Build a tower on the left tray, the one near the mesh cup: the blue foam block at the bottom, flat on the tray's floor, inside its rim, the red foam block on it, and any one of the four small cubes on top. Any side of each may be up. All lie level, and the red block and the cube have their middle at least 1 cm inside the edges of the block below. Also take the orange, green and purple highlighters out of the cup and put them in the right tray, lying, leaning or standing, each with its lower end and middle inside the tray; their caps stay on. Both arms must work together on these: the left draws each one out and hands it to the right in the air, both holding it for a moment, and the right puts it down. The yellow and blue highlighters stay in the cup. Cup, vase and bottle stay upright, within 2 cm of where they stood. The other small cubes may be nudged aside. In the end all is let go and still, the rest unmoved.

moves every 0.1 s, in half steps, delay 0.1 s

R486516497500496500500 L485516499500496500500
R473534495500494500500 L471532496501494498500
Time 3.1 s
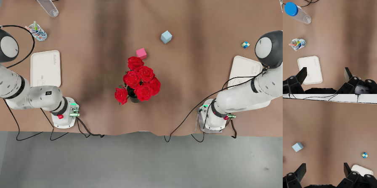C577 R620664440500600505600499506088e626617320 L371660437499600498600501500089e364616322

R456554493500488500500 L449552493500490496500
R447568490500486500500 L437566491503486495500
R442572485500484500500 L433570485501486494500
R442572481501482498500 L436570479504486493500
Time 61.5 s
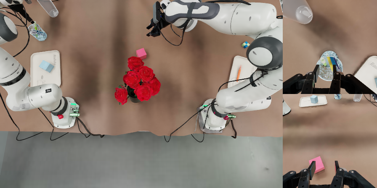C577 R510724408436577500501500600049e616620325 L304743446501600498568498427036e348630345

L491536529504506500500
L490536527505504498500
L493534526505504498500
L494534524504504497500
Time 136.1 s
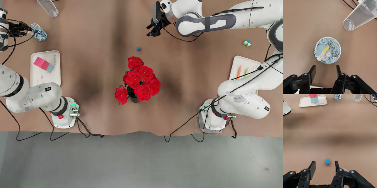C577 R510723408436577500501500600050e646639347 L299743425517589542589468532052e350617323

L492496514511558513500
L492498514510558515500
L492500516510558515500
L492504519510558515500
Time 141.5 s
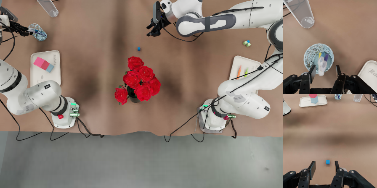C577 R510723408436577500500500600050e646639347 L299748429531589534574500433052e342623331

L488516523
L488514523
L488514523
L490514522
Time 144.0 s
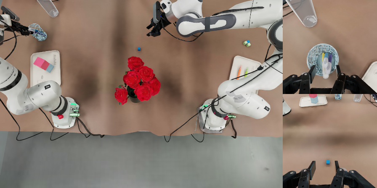C577 R510723408436577500501500600050e646639347 L297750432528589535574503433052e342625334

hold
hold
L500500500501500498460
L500500500501500498460
L499500502500500500460
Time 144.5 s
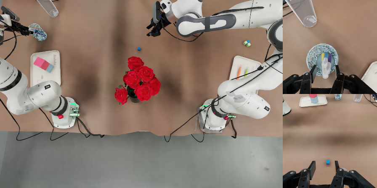C577 R510723408436577500501500600050e646639347 L298750432529589535574502433038e342625334

L499500502500500500462
L497498501500500500472
L497498501500500500482
L497500501500500500486
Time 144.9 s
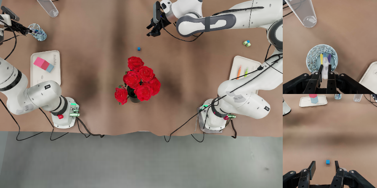C577 R510723408436577500501500600050e646639347 L298750432529589535574502433015e342624333

L497500501500500500486
L497500501500500500486
hold
L496482498
L494464494
L485426485
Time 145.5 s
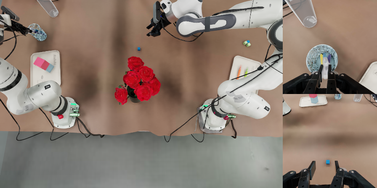C577 R510723408436577500501500600050e646639347 L298749432529589535575502433015e342624332

L476396473
L467368464
L463352455
L470344459
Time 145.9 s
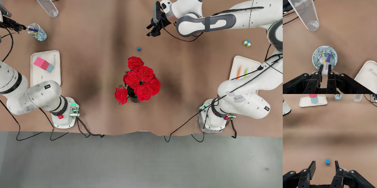C577 R510723408436577500501500600050e646639347 L294733429529589536575502433015e345620325

L479344464
L505366473496500500490
L527390478494500499490
L556436485491498495490
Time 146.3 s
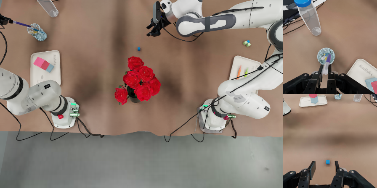C577 R510723408436577500501500600050e646639347 L294710424531588536575501434015e349615315

L576470489489498494490
L579496492491498495490
L589510491489498494490
L591514487489498494490
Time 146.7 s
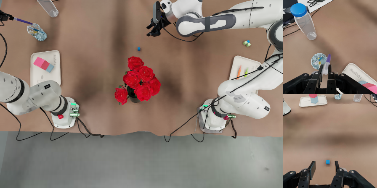C577 R510723408436577500501500600050e646639347 L304706423535588533575495434015e352613310

L596514486489498494490
L573510487493498496490
L576508486495498497490
L577508487495496497490
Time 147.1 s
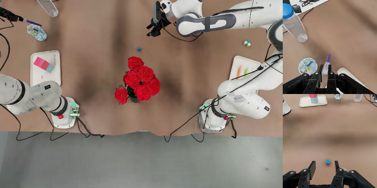C577 R510723408436577500501500600050e646639347 L317708422538587529575489435015e355612307

L590508489494496494490
L574506494495496497490
L577506496496496495490
L581506498496494495490
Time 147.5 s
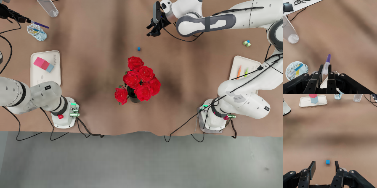C577 R510723408436577500501500600050e646639347 L329709420541587526575483436015e358612304

L590508496497494494490
L575506499498494495490
L577506500498494495490
L579506501498494495490
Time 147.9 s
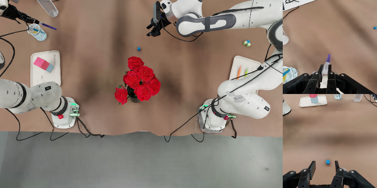C577 R510723408436577500501500600050e646639347 L341710418545586522575477437015e360611302

L588508501498494495490
L571506504500494496490
L575508504500494496490
L578508503500492496490
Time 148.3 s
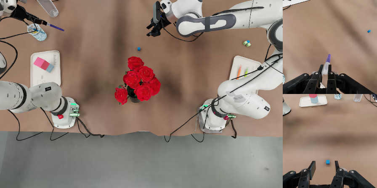C577 R510723408436577500501500600050e646639347 L353711417549585520574472439015e362611300

L589508502498492495490
L571506504499492497490
L572506505499492497490
L577506505499492497490
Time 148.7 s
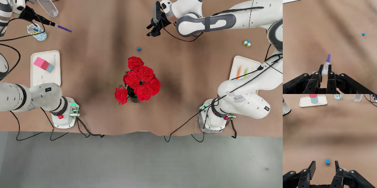C577 R510723408436577500501500600050e646639347 L365712416552584517573467441015e364611298

L588508504498492495490
L572508505500494496490
L572508505500494496490
L575508504498492495490
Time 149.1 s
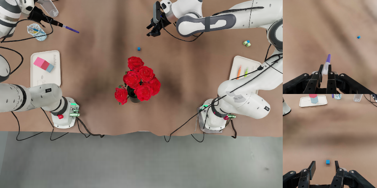C577 R510723408436577500501500600050e646639347 L377713415555582515572462442015e365611297

L587508503498492495490
L571506506499492497490
L574508506499492497490
L577506505497492496490
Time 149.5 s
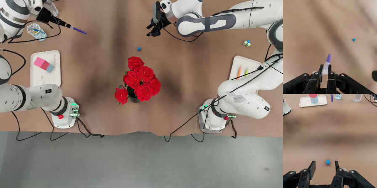C577 R510723408436577500501500600050e646639347 L388715414558581513572457445015e366611297

L588508504497492494490
L571508506500492496490
L573510507500492496490
L578512507498492495490
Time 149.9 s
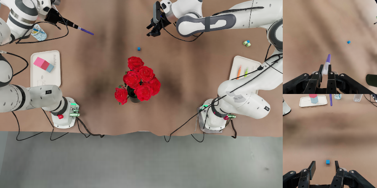C577 R510723408436577500501500600050e646639347 L400715413561579511571453447015e367611297

L588512506497492494490
L572512509497494496490
L574514510497494496490
L578516512496492495490
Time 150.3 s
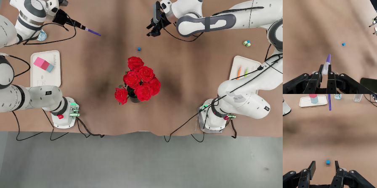C577 R510723408436577500501500600050e646639347 L412716411564577509569449449015e368611298

L591516512495492493490
L574514515497494496490
L577514516497494496490
L583512519497492494490
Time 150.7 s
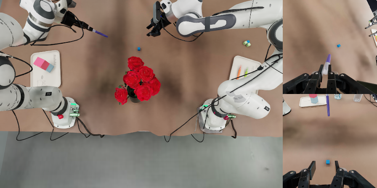C577 R510723408436577500501500600050e646639347 L423718409566575507568445452015e369611300

L594512519496492491490
L578510519497494494490
L582512521497494494490
L586512521497492494490
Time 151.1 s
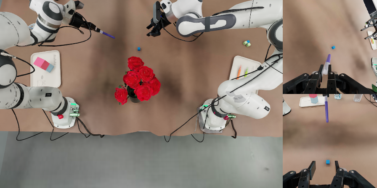C577 R510723408436577500501500600050e646639347 L435719408569572505566440455015e370612303

L598512521495492493490
L582512521496494495490
L584512520497494494490
L588512522497492494490
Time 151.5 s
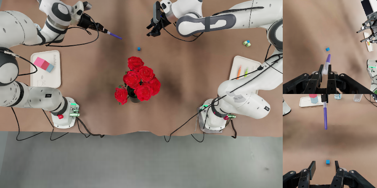C577 R510723408436577500501500600050e646639347 L446720407571570503564436458015e372612307

L598514521495492493490
L582512521497492494490
L584512520497494494490
L588512522496492495490
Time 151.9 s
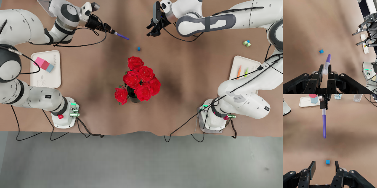C577 R510723408436577500501500600050e646639347 L458721406574567501562432460015e374613311

L600514521496492495490
L584512522497494496490
L584512522499494497490
L577512525501494498490
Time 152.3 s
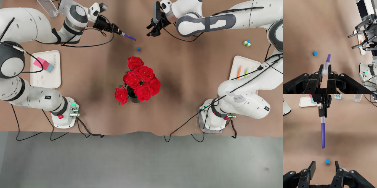C577 R510723408436577500501500600050e646639347 L469721405575566499561430462015e376615316

L575512524501492498490
L571510524501492498490
L561510521501492498490
L544508524501494498490
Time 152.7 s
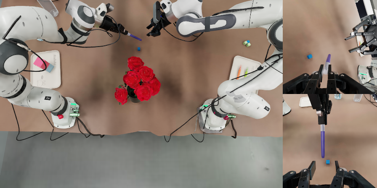C577 R510723408436577500501500600050e646639347 L478722406576565499560429463015e378616320

L538508523503494499490
L532508524503494499490
L533508522503494499490
L534508521502494501490
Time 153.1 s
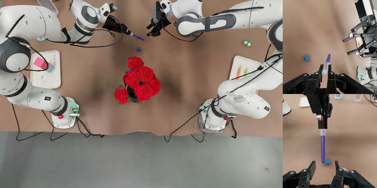C577 R510723408436577500501500600050e646639347 L482723406576565499560429463015e379618322

L534508521502492501490
L533508520502492501490
L528508520502494501490
L522506518502494501490
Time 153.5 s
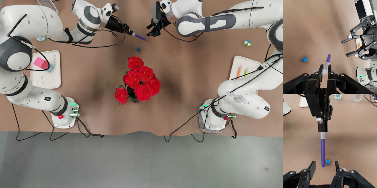C577 R510723408436577500501500600050e646639347 L485723406576565499560429464015e380618324

L516506520504494502490
L512506520504494502490
L511508517504494502490
L511508517504494502490
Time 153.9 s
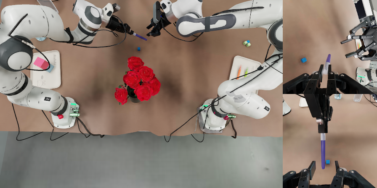C577 R510723408436577500501500600050e646639347 L486723407576565500560429464015e380619324

L510506515
L509504509
L505502507
hold
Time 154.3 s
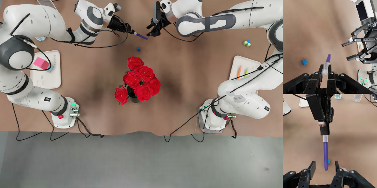C577 R510723408436577500501500600050e646639347 L487724408576565502562430464015e381619325

hold
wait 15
R487516500
R472532501501500498500
R461546502502500496486
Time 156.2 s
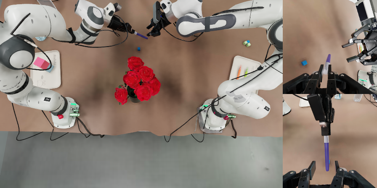C577 R510724408436577500500500600050e644639348 L487724409576565502561430465015e381619326

R453548507502500496486
R453540511503502499489
R458530514
R468522517 L497502496
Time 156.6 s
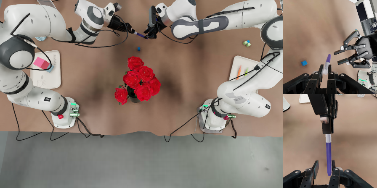C577 R505731407438579499499501600036e639640350 L487723409576565503561430465015e381619326

R474520515 L497502496
R475520514
R476520512
R472522510
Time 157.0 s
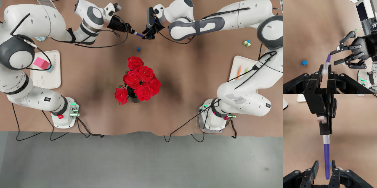C577 R503733408439579500500500600036e636641351 L487724408576565502562430465015e381619326

R470522509
R473518508
R476514507
R480512508
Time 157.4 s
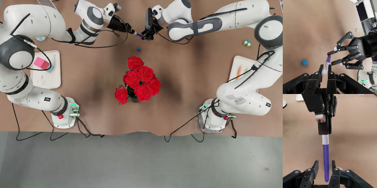C577 R502735408439579500500500600036e634642352 L487724408576565502562430464015e381619325

R482510508
R486510506
R489506503500500504464
R495502502499498502464
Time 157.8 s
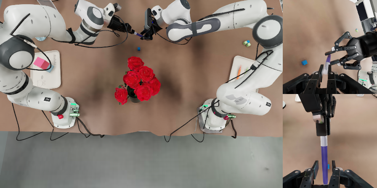C577 R500736409438578501501500600034e634643353 L487724408576565502562430464015e381619325

R497498501500498500466
R502496501501500498477
R503496499501500498486
R503496499501500498486
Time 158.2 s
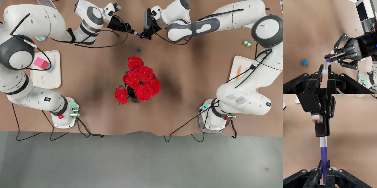C577 R499736409437578501500500600014e634644354 L487723409576565503562430464015e381619325

R503496499501500498486
R503496499
R503496499
R503496499
R503496499
R503496499
R503496499
R504498497
R504498497
R504500497
hold
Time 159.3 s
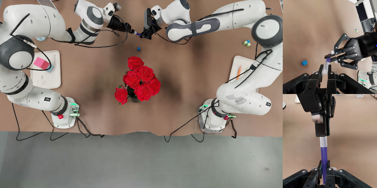C577 R499736409438578501500499600014e634644354 L487723408576565503561430464015e381619325

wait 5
L500502500500502500540
L500502500500500500540
L499502502500500500540
L499498506500500500534
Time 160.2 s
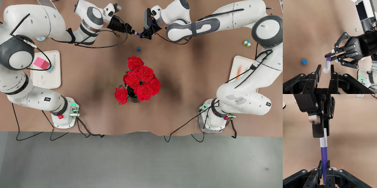C577 R499736409438578501501499600014e634643354 L487724407576565501561429465036e381619325

R523504499 L492486507501500498524
R546506499 L484478509501500498515
R565508510497502496490 L476472507503500499506
R577508521497502494490 L471466507
